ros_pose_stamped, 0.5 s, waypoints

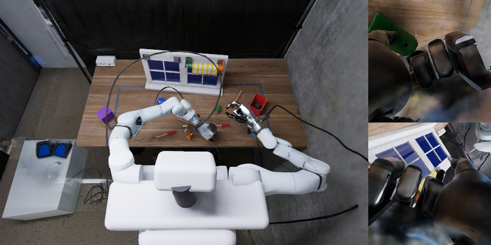R 457 -222 231, 19 95 -25, -98 16 -11, 19, tips -20 -146 242, -20 -174 242, -5 -142 145, 20 -138 143, 37 -147 131. L 383 -143 37, 29 -35 -89, -55 -82 15, 4, tips -37 159 225, -38 173 223, -20 155 132, 0 156 130, 15 166 116. Camera -180 -10 1308, 46 2 -89, 2 -100 -2
right_pose: {position: {x: 0.4574, y: -0.2217, z: 0.2307}, orientation: {x: -0.537, y: 0.579, z: 0.361, w: 0.495}}
right_gripper: {position: 0.0192}
right_thumb: {thumb_x: -0.0203, thumb_y: -0.1463, thumb_z: 0.2422}
right_index: {index_x: -0.0196, index_y: -0.1741, index_z: 0.2420}
right_middle: {middle_x: -0.0050, middle_y: -0.1421, middle_z: 0.1448}
right_ring: {ring_x: 0.0205, ring_y: -0.1380, ring_z: 0.1433}
right_little: {little_x: 0.0367, little_y: -0.1474, little_z: 0.1311}
left_pose: {position: {x: 0.3831, y: -0.1431, z: 0.0367}, orientation: {x: 0.935, y: -0.265, z: 0.193, w: 0.132}}
left_gripper: {position: 0.0039}
left_thumb: {thumb_x: -0.0370, thumb_y: 0.1594, thumb_z: 0.2246}
left_index: {index_x: -0.0378, index_y: 0.1734, index_z: 0.2232}
left_middle: {middle_x: -0.0197, middle_y: 0.1546, middle_z: 0.1324}
left_ring: {ring_x: 0.0002, ring_y: 0.1556, ring_z: 0.1302}
left_little: {little_x: 0.0148, little_y: 0.1660, little_z: 0.1160}

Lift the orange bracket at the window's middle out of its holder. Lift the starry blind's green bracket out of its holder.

right_pose: {position: {x: 0.4577, y: -0.2219, z: 0.2302}, orientation: {x: -0.538, y: 0.580, z: 0.360, w: 0.494}}
right_gripper: {position: 0.0216}
right_thumb: {thumb_x: -0.0201, thumb_y: -0.1466, thumb_z: 0.2420}
right_index: {index_x: -0.0195, index_y: -0.1736, index_z: 0.2418}
right_ring: {ring_x: 0.0205, ring_y: -0.1379, ring_z: 0.1435}
left_pose: {position: {x: 0.3825, y: -0.1413, z: 0.0216}, orientation: {x: 0.937, y: -0.264, z: 0.190, w: 0.131}}
left_gripper: {position: 0.0000}
left_thumb: {thumb_x: -0.0372, thumb_y: 0.1589, thumb_z: 0.2249}
left_index: {index_x: -0.0379, index_y: 0.1736, index_z: 0.2233}
